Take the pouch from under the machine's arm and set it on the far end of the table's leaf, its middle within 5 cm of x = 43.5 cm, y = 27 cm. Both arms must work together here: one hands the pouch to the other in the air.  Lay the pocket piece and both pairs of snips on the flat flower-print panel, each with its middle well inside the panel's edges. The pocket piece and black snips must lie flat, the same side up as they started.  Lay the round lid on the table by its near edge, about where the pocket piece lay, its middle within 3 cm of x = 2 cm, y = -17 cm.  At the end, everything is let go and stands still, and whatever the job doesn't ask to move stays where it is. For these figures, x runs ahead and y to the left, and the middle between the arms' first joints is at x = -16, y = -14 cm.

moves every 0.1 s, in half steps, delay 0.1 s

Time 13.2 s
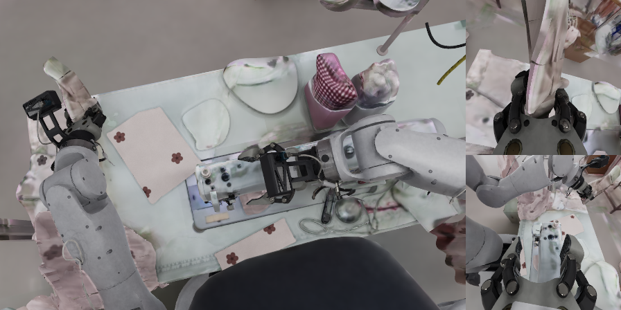C578 R507685274412543479477499597080e636646258 L415715326487557582586465538030e456702205

R545514405495476507500 L441536486487474476490
R542534413498478502500 L446540485487474476490
R541554423499480494500 L447538487489476476490
R536574442504486486500 L451546487489476476490
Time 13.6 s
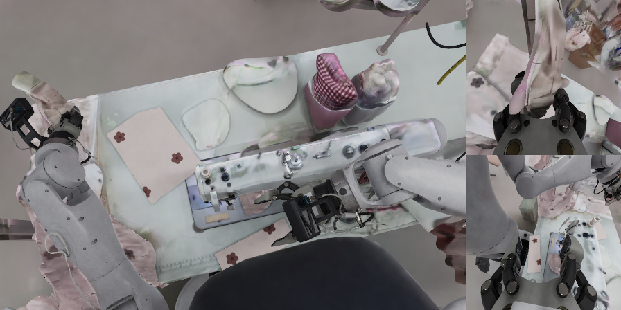C578 R518694253418543461458501591080e641646249 L401722323482566573567455558030e455700212

R532588458511492481500 L451550489487474476490
R528596471513496478500 L463562493485476478490
R525598479513500476500 L472572498485478480490
R522600485515502476500 L496572503485488488490
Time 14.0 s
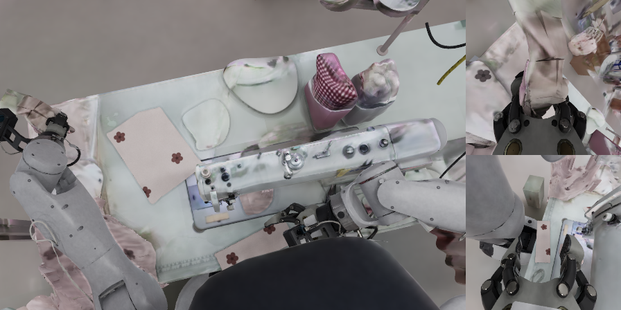C578 R524712247427558463455500589080e642648248 L393732322480574564549451572030e453697217

R522600487515502476500 L513562510489498494490
R529598492513504476500 L521548509493502495540
R538596499514506474500 L521540507493504495540
R549580511509508475500 L514524504494502497540
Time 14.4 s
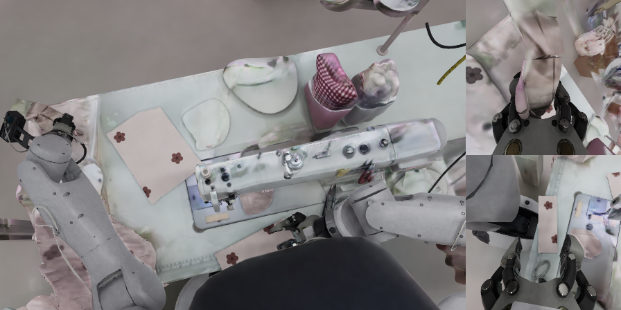C578 R533736246442577475457498590080e640651249 L393743323481579559544453577055e452696221

R552564519505508478500 L510512501496502499529
R532534518504506488500 L508508499498502500515
R509508509 L508508499498502500506
R497496508 L508510499
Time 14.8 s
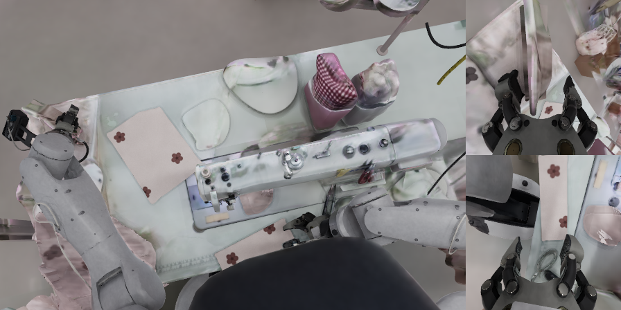C578 R540744248449583478460500592080e640652248 L394743324481579558544454577083e452695221

R495496507 L506510497
R495496505 L513486481
R495496505 L517460466
R497498504 L509432465501508508500
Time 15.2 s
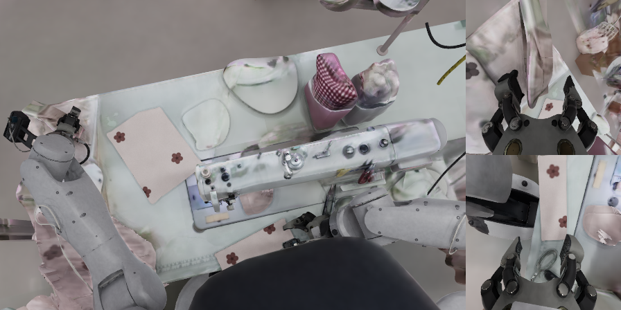C578 R540744248449583478460500592080e640652248 L396740320482580557544454577084e453696219

R497498504 L504418466502514514500
L490424481501518522500
L482436496501522526500
L479446505500522528500
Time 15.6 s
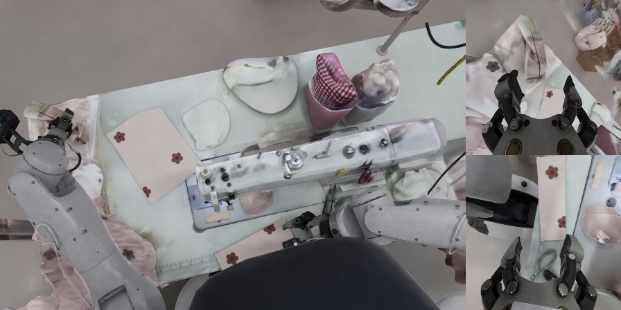C578 R540744248449583478460500592080e640652248 L396726317480577560557459571084e451698214

L477450509500522528500
L478456511498522528500
L478456511498520530500
L478454515498520530500
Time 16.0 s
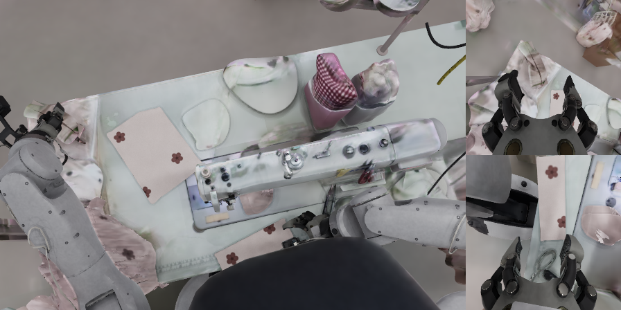C578 R540744248449583478460500592080e640652248 L391716318475573564575473560084e445698213

L478454515498520530500
L476452515498520530500
L476454515498520530500
L485470508500510518500
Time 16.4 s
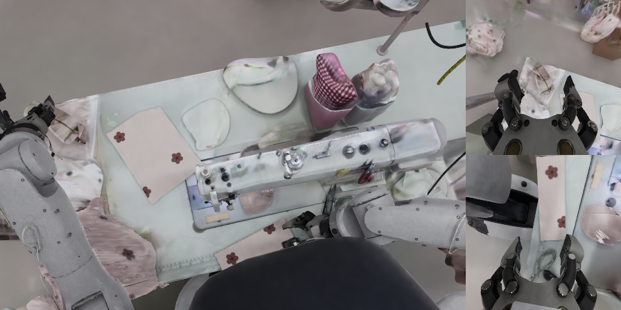C578 R539743248449583478460500592080e640652248 L387705322469567567588494547084e438696212

L494490501499502506500
hold
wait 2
R492518515503494492500
R484534532508488483500
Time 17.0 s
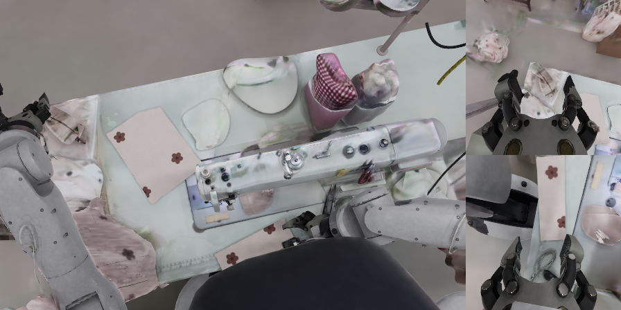C578 R540745249451584478460500591080e638654250 L386704322468566568589496546084e436695212

R478534529508488485500
R480528517508492489500
R489524507505496491500
R494518499503498492500
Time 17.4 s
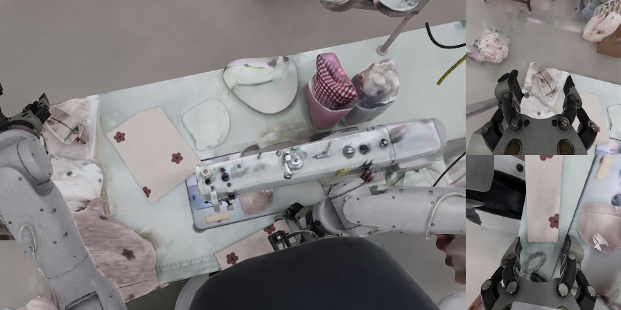C578 R536751255461590481455499589080e632658258 L386704322468566568589497546084e436695212

R499516496501498494484
R499514494501498496484
R501508494500500498490
R503506494
